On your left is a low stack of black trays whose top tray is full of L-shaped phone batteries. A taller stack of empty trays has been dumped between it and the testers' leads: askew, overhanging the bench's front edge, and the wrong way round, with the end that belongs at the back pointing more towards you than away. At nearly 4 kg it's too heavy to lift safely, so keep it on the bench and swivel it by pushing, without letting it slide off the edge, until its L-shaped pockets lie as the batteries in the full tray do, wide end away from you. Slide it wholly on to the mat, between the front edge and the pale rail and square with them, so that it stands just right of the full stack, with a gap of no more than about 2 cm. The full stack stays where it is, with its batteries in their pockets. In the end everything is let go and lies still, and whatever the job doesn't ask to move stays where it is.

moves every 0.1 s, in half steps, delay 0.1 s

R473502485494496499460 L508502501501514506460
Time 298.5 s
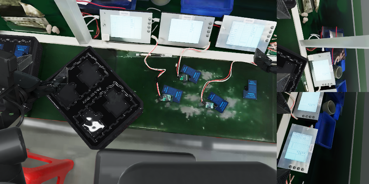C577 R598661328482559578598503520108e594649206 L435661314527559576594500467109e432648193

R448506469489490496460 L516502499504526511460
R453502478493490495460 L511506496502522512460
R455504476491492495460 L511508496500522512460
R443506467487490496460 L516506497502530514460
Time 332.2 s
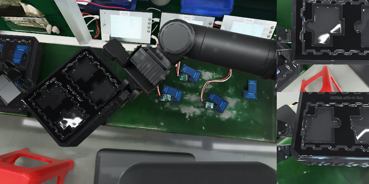C577 R486688288470594484566533567016e576602279 L408688294511599489429500430016e380585233

L497498507
L497498507
L497498507
L492472514496484501500
L487448519490470500500
R500500500502502500500 L487432521488466500500
L485430517488466500500
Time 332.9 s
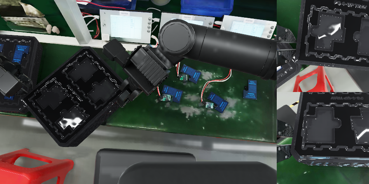C577 R486688287470594484566533567016e576602279 L407682295513598484439495421016e380584232

L503452491490466500500
R502500500502500500500 L516476465490466500500
L526490442486466500500
R502500502504502499500 L528494440486466500500
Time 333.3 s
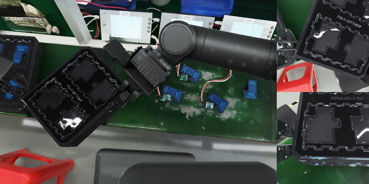C577 R486688287470594484566533567016e576603279 L408674292518596479461487409016e379583227

L529498436486466500500
L529500434486466499500
L529498434486466499500
R502500502504502499500 L530500438486466500500
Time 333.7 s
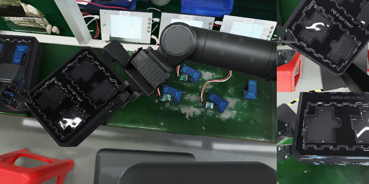C577 R486688287470594486567532567016e577603279 L414673279524594474485478404016e378582218

R502502502 L530500438486468500500e500482465
L529500436486468499500e502478467
L525498437486466500500
R500500502504502499500 L528498438486466500500
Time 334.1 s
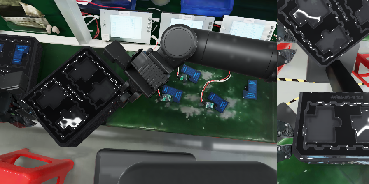C577 R487688287470594487567531567016e578603279 L420673266532590471508467406016e378579211

L530498440486466500500
R502502498 L530500440486466500500
R502502502502502498500 L533498443486466500500
L537498447486466500500
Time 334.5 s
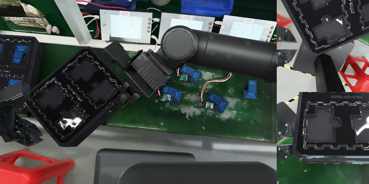C577 R487688288470595489568530567016e578603279 L426673254539587471532458415016e379578204

R500500500504500499500 L527524471487466498500
L515552495487468498500
L504566509486466500500e492518548
R502500502502502500500 L502566512484466501500e493514552
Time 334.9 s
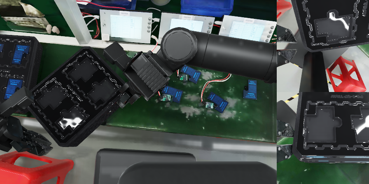C577 R487688287470595490568528567016e579603278 L432680249547584473550450430016e379580204

L504548513490480502500
R500500500 L513528518496494501500
R493496507 L516510520
R490494512502502502500 L508502513502502500500
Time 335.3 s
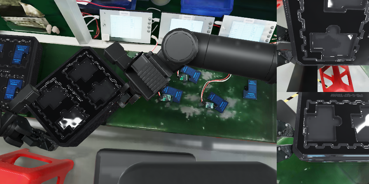C577 R487688288471595491569528567016e579603278 L434688251550583474559445440016e378583212

R488488514 L506496513
R489486516505504503500 L509494515
R485484521505502503500e496502501 L511492516506500499500
R484484525507502503500 L511492518506500497500
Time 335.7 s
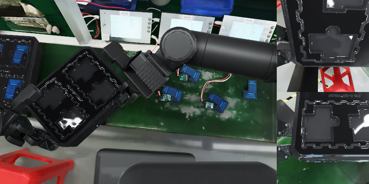C577 R486688288471595491569528567016e578603279 L434689251549583473559446440016e378583214

R483484529507502503500 L514492520506498497500
R483484529507500503500 L514492520506496497500
R482484534509500503500 L516492522508496499500
R482484536511498502500 L516492522508496499500
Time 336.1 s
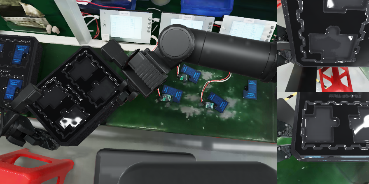C577 R486687290472596492568526569016e576603279 L435689252549583475561446441016e378583213

R483486531508498501500 L513492518506496499500
R481486532508498501500 L513492518506494499500
R482486534511498502500 L511492518506494499500
R481486532511498502500 L511492518506496497500
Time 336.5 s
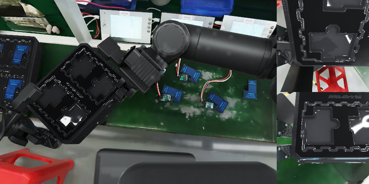C577 R485687293474596494565523572016e573602280 L436688254550584478563448443016e378583213

R481486532509498503500 L511492518506496499500
R480484534509498503500 L511494518506494499500
R480484534511498502500 L511492518506494499500
R479484532511498502500 L509494517506494499500
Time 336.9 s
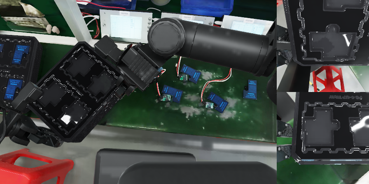C577 R485687296476597496563519575016e571600280 L437688255550584481566449445016e378583212

R479484532509498503500 L509494517506494499500
R478484534511498502500 L509494517506494499500
R477484532511498502500 L509494517506494499500
R477484531509498503500 L509494515504494501500
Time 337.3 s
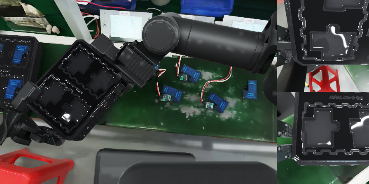C577 R484687298477597498560516578016e568599281 L438688256551585485568450447016e378583211

R475484533511498502500 L509494517504496501500
R475484533511498504500 L509494517506496499500
R475484529511498506500 L507496515504494499500
R475484531513498506500 L507494515504494501500
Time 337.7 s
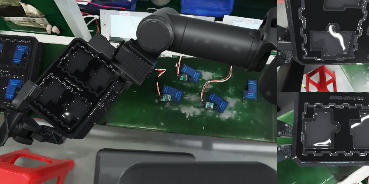C577 R484687301479598500557512581016e566597281 L439688257550585488571451449016e378584210

R473482533515498505500 L507494515504494501500
R473482529514498508500 L507494515504494501500
R471482530514496508500 L505496515504494499500
R471482530514498508500 L504496513504494499500
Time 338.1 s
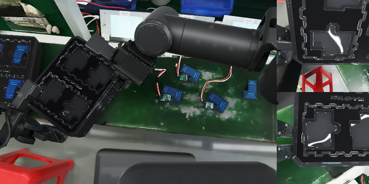C577 R483687304479598506554507584016e565597282 L441687259550586491573452452016e378584210

R471480530514498508500 L504496513504494501500
R468480528514496508500 L504496513504494501500
R468480528514496510500 L506496513504494501500
R468480526514496510500e500506498 L504496511504494501500
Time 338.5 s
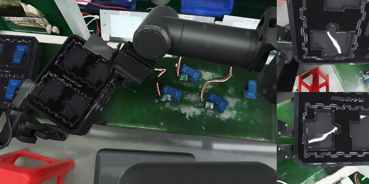C577 R482687307478597511551502586016e565597282 L441687260550587494576454454016e378584209

R468480524512496510500 L504496511504494501500
R468480524512496510500 L504498509502494502500
R464478527514496510500 L504496511502494500500
R464478525512496510500 L504496511502494500500
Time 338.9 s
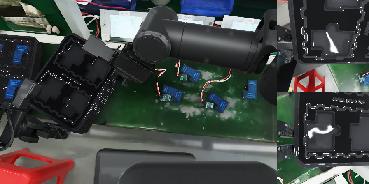C577 R481687309477596515548498588016e566598281 L442687261549587497578455457016e379584208

R500500500500500500500 L500500500500500500500
R500500500500500500500 L500500500500500500500
R499500504
R497498507
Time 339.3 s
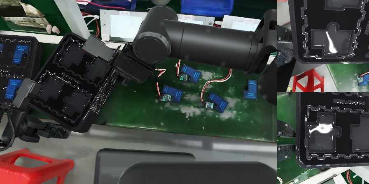C577 R481687310476596516547497588016e566598281 L443687262549587498578455458016e379584208

hold
hold
R504502509496500503500 L498504500
R509506517492502503500 L498506498498502500500
R515506528490504502500 L499508496
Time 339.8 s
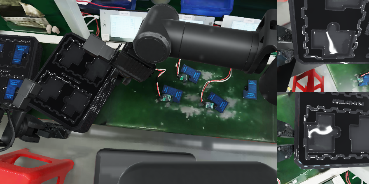C577 R481687311474596514546499589016e566598281 L442687262549587498579455458016e379584208

R515506528490502502500 L499508496
R502498524496502503500 L502506500
R491492516 L503502504
R479486508503500504500
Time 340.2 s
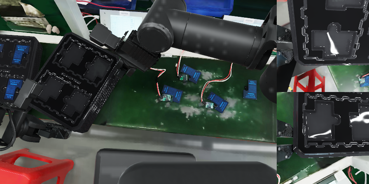C577 R483688315474596509548505588016e565596282 L443688262549587497578454457016e378584209

R473480511503500508500
R468478514506498509500 L500500502
R463474519506498511500 L500500502500498502500
R461474521508498513500 L503500504501496504500
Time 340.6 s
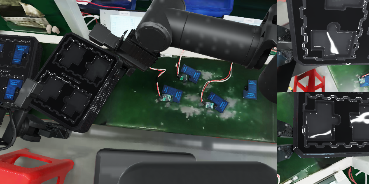C577 R483688315474596509547505588016e565596282 L443688262549587497579455458016e378584210

R459474522508496513500e498502498 L505500503
R459476520508496513500 L505498503502496502500
R458478516506496511500 L503498504502494502500
R456478516506494513500 L504498501502494502500
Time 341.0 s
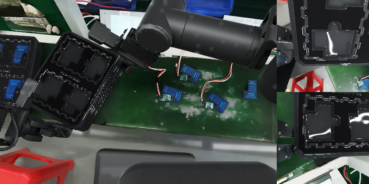C577 R482688317472595511545503589016e565596282 L443688262547588499581457460016e378584210

R455476518506494513500 L503498504502494502500
R452474517506494513500 L505498503500494502500
R452474517509494515500 L503498504500494502500
R450474515509494515500 L505498503502494502500
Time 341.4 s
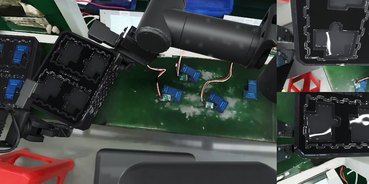C577 R480688319470595511541502591016e565596282 L443688263546589502583458463016e379584209

R500500500500500500500 L500500500500500500500
R500500500500500500500 L500500500500500500500
R501498494 L499500504
R503498495
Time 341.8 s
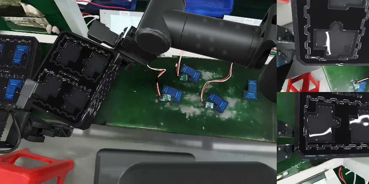C577 R480688319469594511540502592016e565596282 L444688263545589502583458463016e379584208

hold
hold
hold
hold
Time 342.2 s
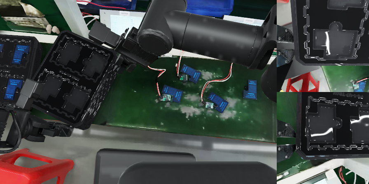C577 R481688319469594511540502592016e566596282 L444688263545589503583459464016e379584208

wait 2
L499474492504514501500
L497446482509530505500
L494432489511536506500
L493430495511536506500
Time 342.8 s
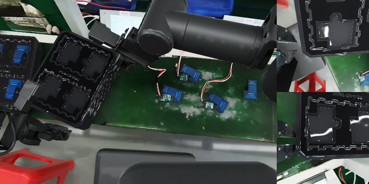C577 R480688319469594512540502592016e566596282 L443681260544590499578461451016e379584205

L473454517513536506500
R500502498498500502500 L453478535513536506500
L446492538509534506500
L450496537509536505500
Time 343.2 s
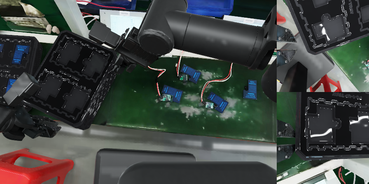C577 R480688319468594511540503592016e566596282 L437673264540592496564469429016e379582204

L448500540509536505500
L446502538507534507500e498476523
L446502540507534507500e496480525
L446502540507534507500
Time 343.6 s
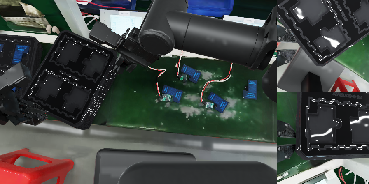C577 R480688319468594511540503592016e567596282 L426673273535593493544477413016e378579208

R500502500498502502500 L446502540507534505500
L447502542507534505500
R502502498 L445502544509534506500
L447500544509534506500
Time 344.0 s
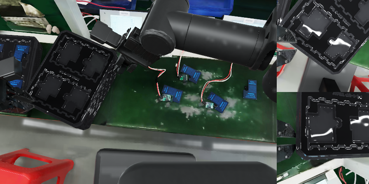C577 R481688319467594511541504591016e567596282 L415673282529595491520484403016e378578212

L445500544509534505500
L445502546509534505500
L443502545509534506500
Re504512497 L445502544509534506500
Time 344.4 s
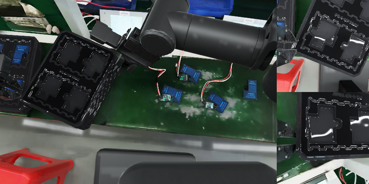C577 R480688319467594511541504591016e567597282 L405672291523597491495492400016e378579217

R502502500e504512497 L468528528507534507500
L490554510507534507500
R500500500500502500500 L509570492507536505500
R502500500 L510572488507534505500
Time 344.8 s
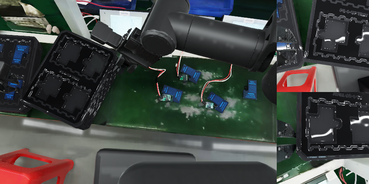C577 R481688318467594511541504591016e567598281 L400679297517598494470499405016e378581223

R500500500 L520552484503520504500
L525532481
R491496504500500502500 L526514487
R485492507 L521506490498502498500
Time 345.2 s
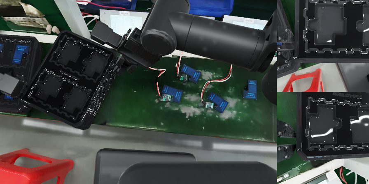C577 R480688318467594511541504591016e567598281 L403687294514599494459501409016e378583225

R481488505501500506500 L519502493497504496500
R479484508501500506500 L523502492497504494500
R473480511503498508500 L528502489499504494500
R470478513505494507500 L532500484499502494500
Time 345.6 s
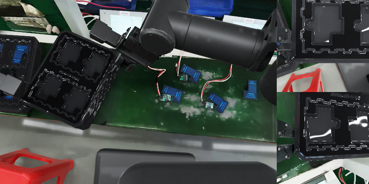C577 R480688319466594510541505591016e567598281 L404688294514599494459501409016e378583225

R466478516508492509500 L531500482497498494500
R465476518508494509500 L533502480497498494500
R463476521508494511500 L533502478497498492500
R459476523508492511500 L534502476495498493500
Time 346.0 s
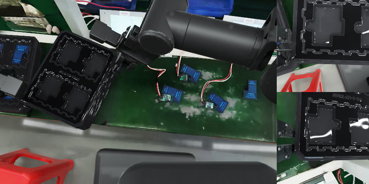C577 R480688319466594509537505593016e566597282 L404687294513599496462502407016e378582223

R459474522508492511500 L534504474495498493500
R457474522510492510500 L536504473495498493500
R460476513506492509500 L534504476495498493500
R463478509504492509500 L532504476495498493500
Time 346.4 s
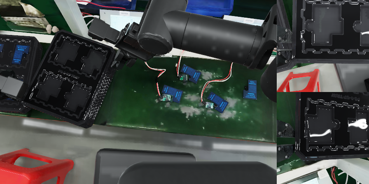C577 R478688323465593510533502594016e566596282 L405687292514599497467502406016e378581222

R459478511506492509500e492504499 L534504474495498493500
R458478514508492511500e492504499 L534504474495498493500
R455478510506492511500 L534504474495498493500
R459480507506492511500 L534504476495498493500
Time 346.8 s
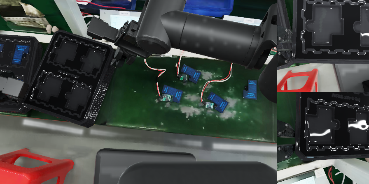C577 R477687324464593510529500596016e565596282 L405687291514599498471502404016e378581220

R457478510508492511500 L536504473495498493500
R455476508508490511500 L536504473495498493500
R453474508510490512500 L536504475495500493500e500490500
R451474509510490512500 L536504475495500493500e500490502
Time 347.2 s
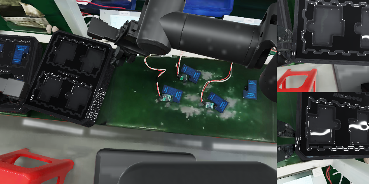C577 R477688326463592511525498597016e565595282 L405687290514599499476502403016e378580218

R450474507510490512500 L536504475495500493500
R500500500500500500500 L500500500500500500500
R500500500500500500500 L500500500500500500500
R503496493
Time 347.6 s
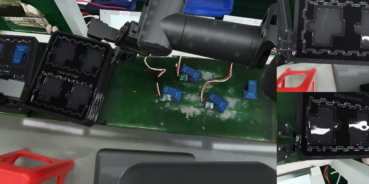C577 R477688326463592512523496597016e565595282 L405687289514599499478502403016e378579218

R503498495 L504500497
Re504502499 L504500497
L504502497
L504502499
